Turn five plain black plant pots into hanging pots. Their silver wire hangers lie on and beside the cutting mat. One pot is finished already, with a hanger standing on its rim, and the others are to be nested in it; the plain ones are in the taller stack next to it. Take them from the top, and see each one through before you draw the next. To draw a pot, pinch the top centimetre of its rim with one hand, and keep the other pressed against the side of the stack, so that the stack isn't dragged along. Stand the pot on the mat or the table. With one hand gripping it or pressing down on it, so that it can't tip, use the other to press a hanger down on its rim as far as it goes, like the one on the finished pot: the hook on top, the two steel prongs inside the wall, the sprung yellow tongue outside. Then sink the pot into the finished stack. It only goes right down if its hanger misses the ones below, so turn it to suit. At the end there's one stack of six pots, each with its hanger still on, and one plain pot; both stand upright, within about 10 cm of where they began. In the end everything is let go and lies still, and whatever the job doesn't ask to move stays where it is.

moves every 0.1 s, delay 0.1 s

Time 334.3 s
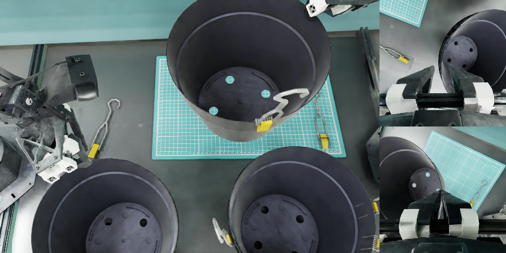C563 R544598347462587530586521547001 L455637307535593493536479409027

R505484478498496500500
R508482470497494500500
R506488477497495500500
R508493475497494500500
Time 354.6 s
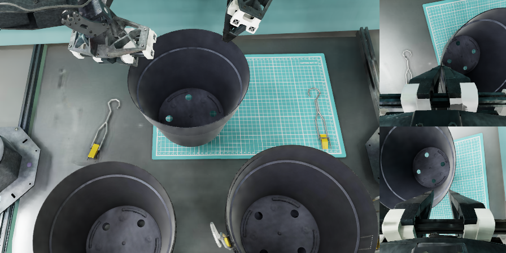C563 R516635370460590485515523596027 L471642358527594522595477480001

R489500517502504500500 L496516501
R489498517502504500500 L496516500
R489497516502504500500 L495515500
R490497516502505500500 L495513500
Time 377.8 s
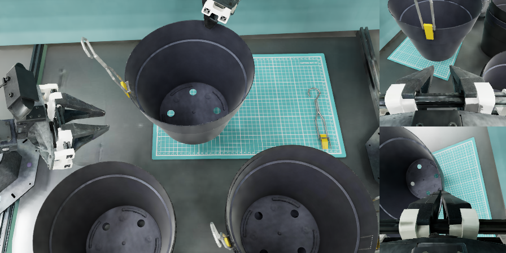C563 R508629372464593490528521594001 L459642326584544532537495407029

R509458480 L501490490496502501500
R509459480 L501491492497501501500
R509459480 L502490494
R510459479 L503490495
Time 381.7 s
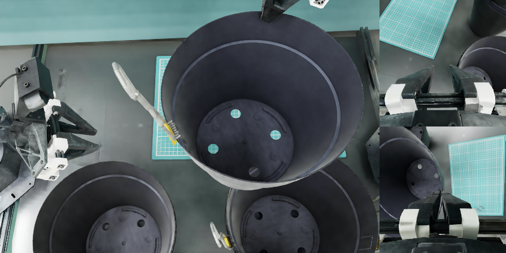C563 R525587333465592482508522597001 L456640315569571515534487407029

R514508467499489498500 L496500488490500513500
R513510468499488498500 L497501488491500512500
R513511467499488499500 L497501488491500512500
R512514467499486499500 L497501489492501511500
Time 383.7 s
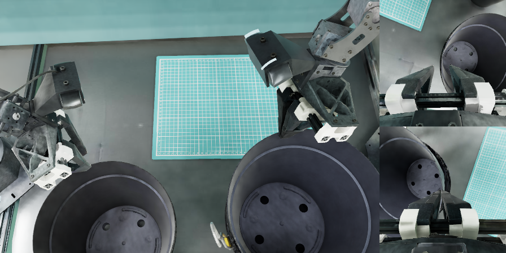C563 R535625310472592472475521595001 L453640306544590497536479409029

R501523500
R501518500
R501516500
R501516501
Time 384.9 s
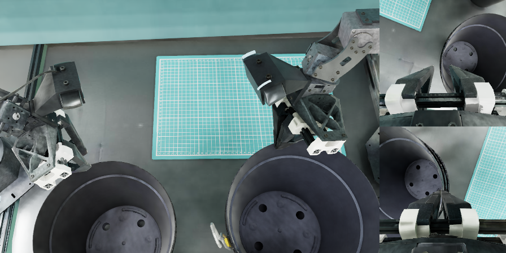C563 R535634309472592472475521594001 L454640306544590497536479409029

R501511501500499497500
R501511501500499497500
R501511501500500497500
R501511501500500497500
R501509501
R501506501
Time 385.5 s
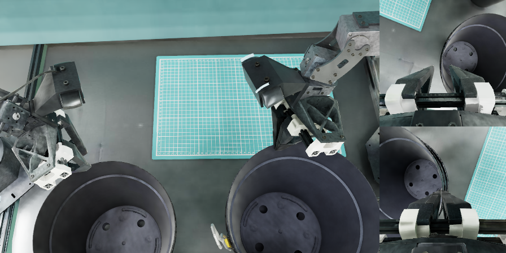C563 R535635309473592472475521594001 L454640306544590497536479409029

R502504500
R501502500
hold
hold
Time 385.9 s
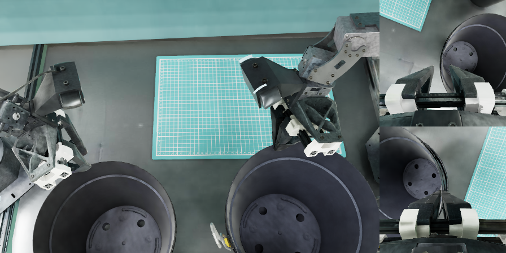C563 R535636310473592472475522594001 L454640306544590497536479409029

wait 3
R501500499500499500528
R501500500500499499528
R499494501500500500519
R497488502
R490480505
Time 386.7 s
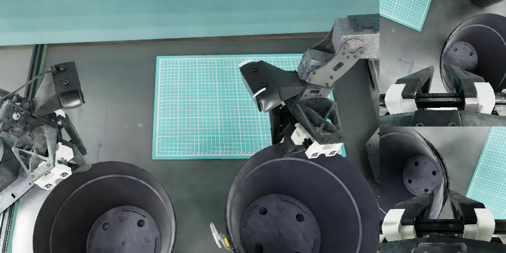C563 R536637309476593471474522594027 L454640306544590497536479409029

R484474507
R474479508
R467486509499502501500
R463493508499503502500
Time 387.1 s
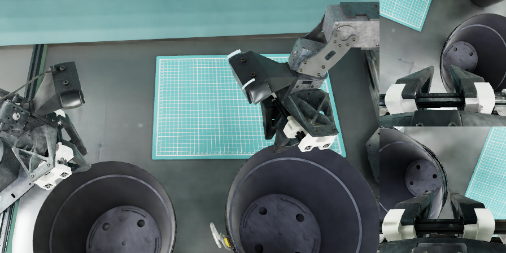C563 R533632310477593471472522593027 L454640306544590497536479409029

R463496507499503503500
R465499505499502504500
R467500504499503504500
R469501503499503505500
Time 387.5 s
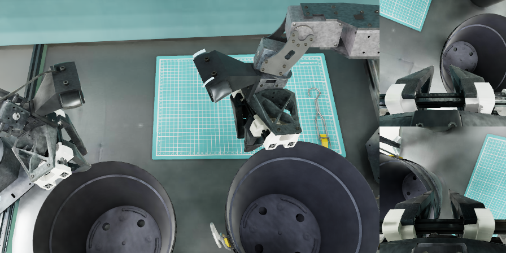C563 R520634311477593470473523594027 L454640306544590497536479409029

R470502501499502506500
R471502500499502507500
R472502499499502507500
R474502499499502507500
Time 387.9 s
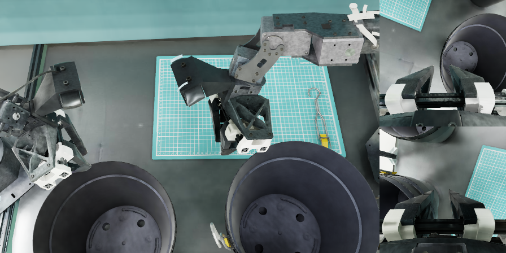C563 R511639312473592470475523594027 L454640306544590497536479409029

R476502497499501507500
R477501497499501507500
R478500497499501507500
R479499497500501508500
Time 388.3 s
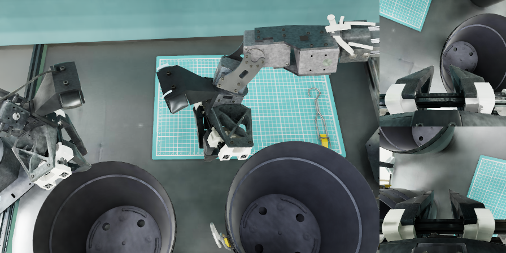C563 R504644311469590470475523594027 L454640306544590497536479409029

R480499497500501508500
R481499497499502508500
R482500497499502508500
R484500497499501508500
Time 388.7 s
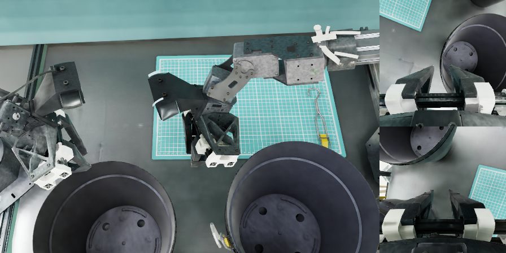C563 R498647310463588470475522594027 L454640306544590497536479409029

R486502497499501507500
R488503498499502506500
R488502497499502507500
R488501497499502508500
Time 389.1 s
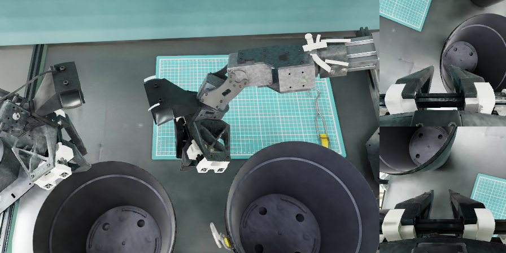C563 R494650309458585469474521594027 L454640306544590497536479409029

R489501497500502508500
R492498498500501506500
R493497498499501506500
R493497499499502507500
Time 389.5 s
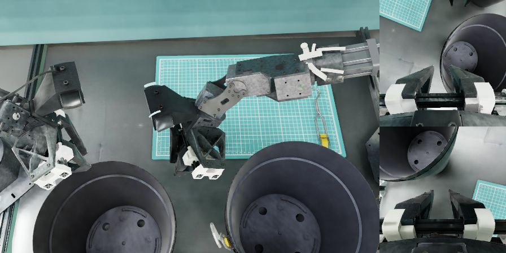C563 R491653307452583470474519594027 L454640306544590497536479409029

R494497499499502507500
R494498498499502508500
R494498498499502510500
R495495499499502508500
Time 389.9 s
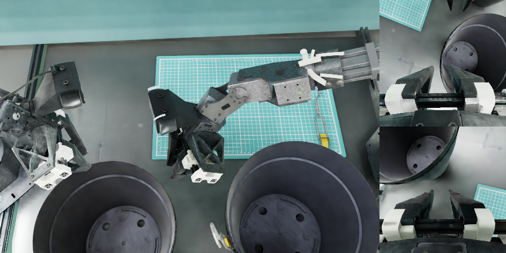C563 R490655307447579470473518595027 L454640306544590497536479409029

R495491499499503508500
R496491499499502508500
R497490500500501507500
R498487501499501505500
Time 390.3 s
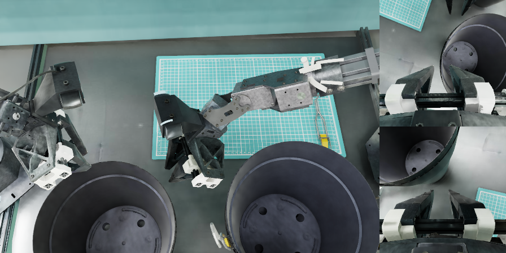C563 R489658306442575470473517595027 L454640306544590497536479409029

R499486500499501504500
R498485501500501503500
R498485502500501503500
R498486501500501503500
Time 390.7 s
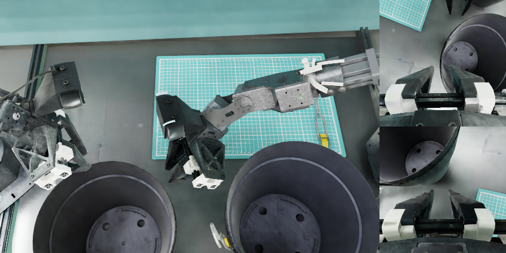C563 R489657306441575470473517595027 L454640306544590497536479409029

R498489500
R498493500
R499497500
R499498500
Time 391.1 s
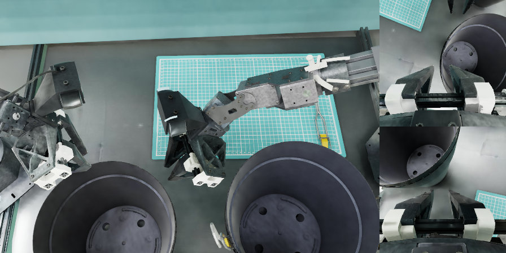C563 R488655306439573470474516595027 L454640306544590497536479409029

R499498500
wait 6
L501504499
L501509498
R499499500 L501516497
L500522497501499501500
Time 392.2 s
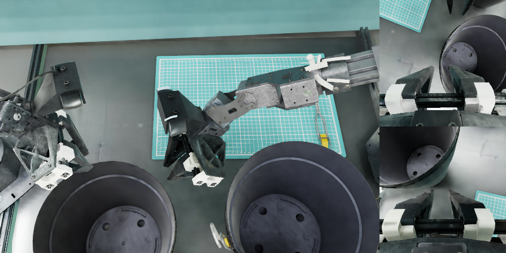C563 R488654306438573471474516595027 L454641306545589497536479409029

R497499497 L499518497
R496500494 L499512498
R494502490 L498507499
R493504490 L498505499
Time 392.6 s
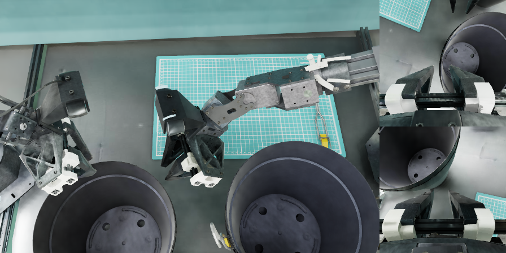C563 R487652305438572471474516595027 L455645306545589498537479409029

R492507490 L498505500
R493508492 L498505499
R495510494 L499504499
R498510497 L499502499
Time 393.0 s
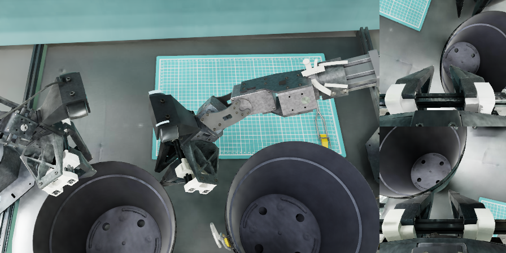C563 R485651302437572471474516595027 L454645306544590498537480409029

R499510499
R499510499
R499511499 L500500500500500500471
R500510499 L500500501500500500471
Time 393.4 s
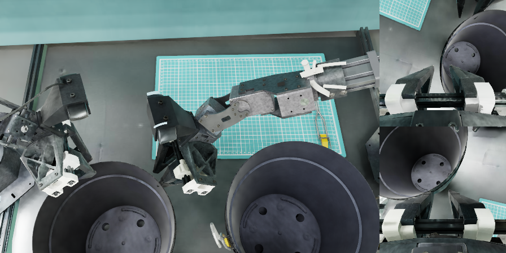C563 R484651302437572471474516595027 L454646305544590498537480409022

R500507499 L500500500500500500485
R500505500
R500502500
R501502500
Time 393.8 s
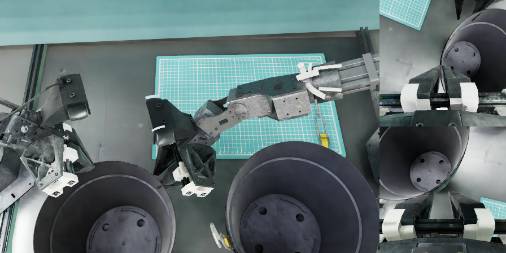C563 R484653302438573471474516595027 L454646306544590498537480409002

L500496500
L500492500
R500501499 L500479500
L501468500
L502457499
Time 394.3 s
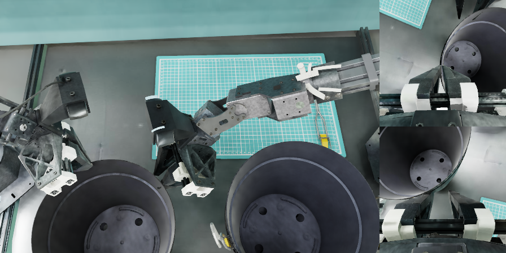C563 R484654302438573471474516595027 L454645306542591499538481409002

L502451499
R499499499 L501455500
L501455500
L501453500
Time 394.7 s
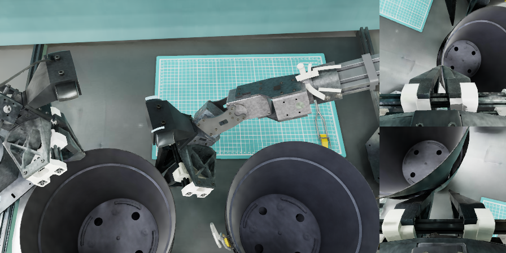C563 R484654302438573471474516595027 L454631306542591499538481409001

R499501499 L501450500
L501464500
L501468500
L501470500
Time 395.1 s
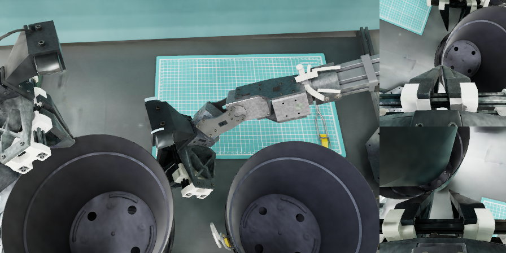C563 R484654301439573471474516595027 L454618305543590498537481409001

L501470500
L500474500
L500477500
L501481500
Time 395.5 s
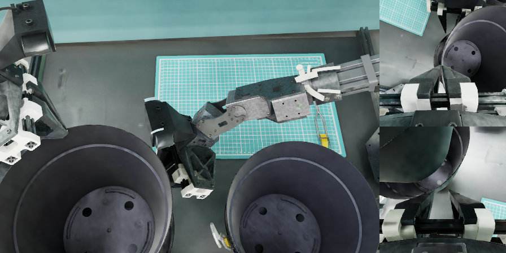C563 R484654301438573471474516595027 L454611305543590498537481409001

L501486500
L501487500
L501487500
L501486500
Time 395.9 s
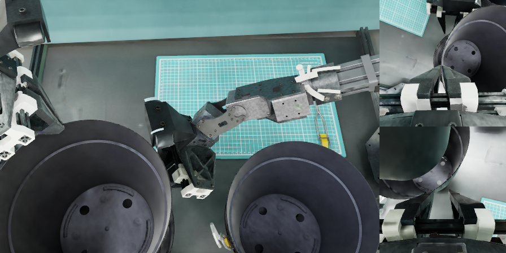C563 R484654301438573471474516595027 L454607305543590498537481409001

L501486500
L501487500
L501490500
L501492500
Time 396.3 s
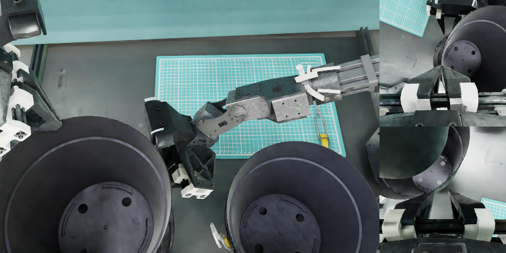C563 R484654301438573471474516595027 L454604305543590498537481409001

L501493500
L501494500
L500494500
L500494500
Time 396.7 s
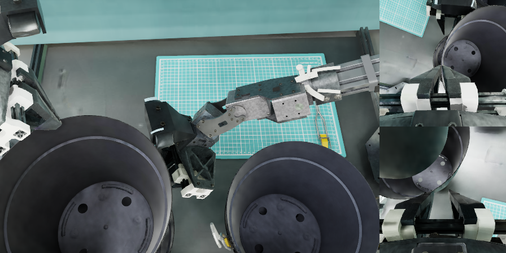C563 R484654301438573471474516595027 L454604305543590498537481409001

L500496501
L500497501
L500498501
hold
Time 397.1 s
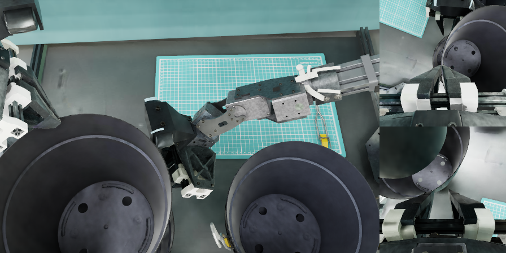C563 R484654301438573471474516595027 L454603305544590498536480409001

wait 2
R502500504499501501500 L501499501500499500500
R506502508 L502498503
R514507520496502500511 L508496512500494500500
R520509531492504500511 L514495519500490500500
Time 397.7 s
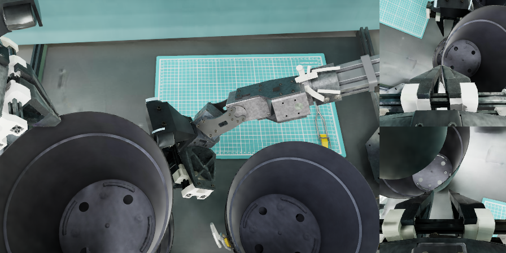C563 R484654301438572470474517595027 L454602306544590498537480409001

R518506531492505501506 L514496519500490500500
R520508531490506500500 L516496521500488501500
R524511528489505500500 L519496524500486501500
R524510524489505500500 L518497523500486501500
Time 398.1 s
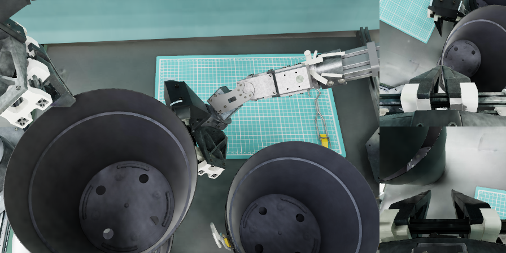C563 R490659311437569465478527594038 L460600313544590504548480415001

R526511526488506498500 L518499525500485500500
R530511524487505497500 L519500526500485500500
R530511522488505497500 L519500526500485500500
R532511521488505496500 L520504526500484500500
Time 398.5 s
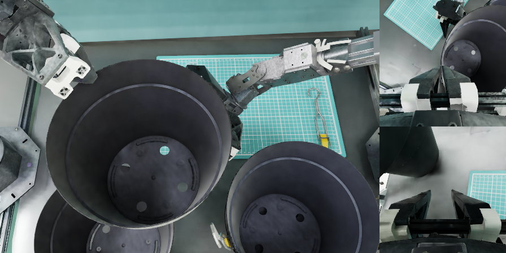C563 R498664320436566460485540591038 L466599322542590511563480425001

R535511519487505495500 L521507527500483500500
R531509515489503496500 L517507522500486500500
R533509514490503495500 L517510522501486500500
R536509512489504494500 L518514523501485499500
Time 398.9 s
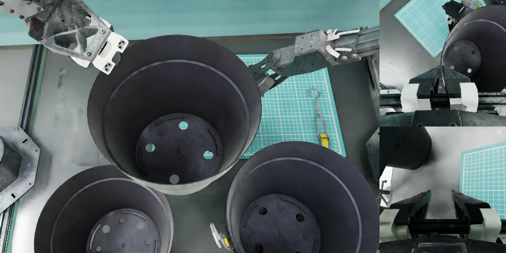C563 R508668327437564455493552585038 L473601330539590519576480438001

R530508509491503494500 L514512518500488499500
R532508510491504493500 L514515518500488500500
R538510508490503491500 L516520519500487500500
R543510509489504490500 L518525519501487500500
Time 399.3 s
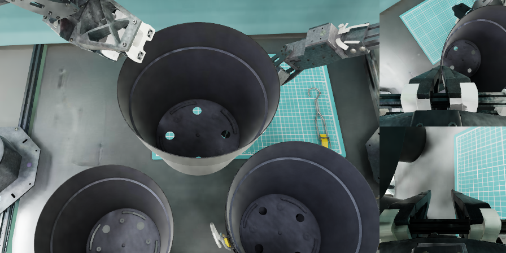C563 R518671331440564451501561579038 L479606337536590524584479450001

R543510508489505489500 L516526518501488500500
R540509506490505489500 L513527515501490501500
R538508503490504489500 L511526513501492501500
R537507501491503489500 L510527513501493501500
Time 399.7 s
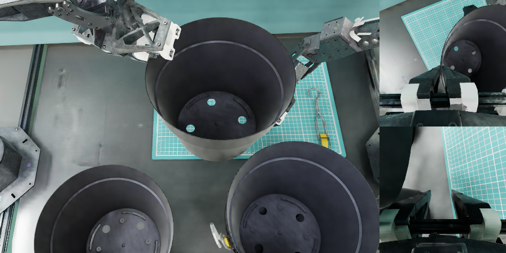C563 R531675335445566448515569571038 L485614342534589529590478462001

R537506500491503488500 L510528513501493502500
R535505499492504488500 L509527513501493502500
R534505499492504488500 L509526511500493501500
R534506499493504487500 L508524509500494501500
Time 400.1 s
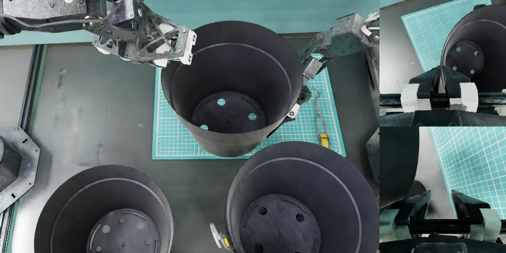C563 R541677337452568445530572563038 L490623346531590532593479469001

R533506499493504487500 L508522508501495501500
R532506498493504487500 L507521508501496501500
R531506497493505487500 L506521508501496501500
R530505497493505487500 L506519508501496500500
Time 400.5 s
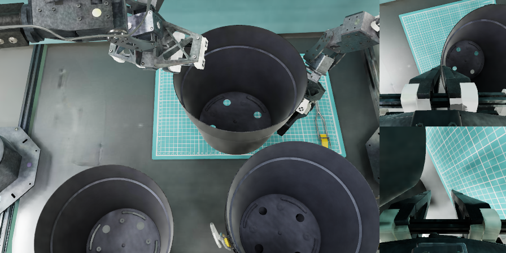C563 R550678338459571443544570556038 L494630348529590534594479474001

R529505496493505487500 L505518507501496500500
R528505496494505487500 L505516506501497501500
R526505496494505487500 L504516506501497501500
R525504496494505487500 L504515505
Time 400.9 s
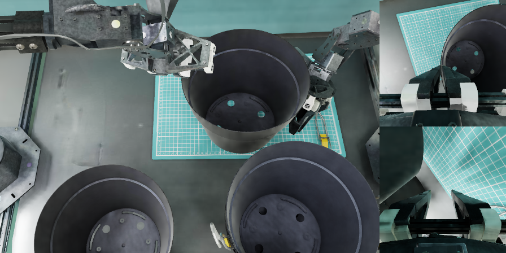C563 R557679339464573442557566549038 L496635350527590535595480478001

R525504496494505486500 L504513505500497500500
R525504497494506485500 L503513505
R525504496495506485500 L503513505
R523503496495507485500 L501512504501498500500
